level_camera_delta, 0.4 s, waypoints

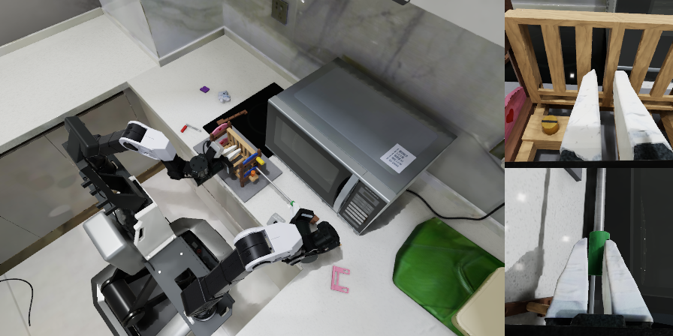R 138 893 402, -8 32 94, 38 -87 33, 15. L -60 883 623, 74 3 67, 67 1 -74, 14. Camera 989, 0 85 53, 100 0 0

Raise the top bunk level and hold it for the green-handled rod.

R500500500500500500485 L501500499500500500494
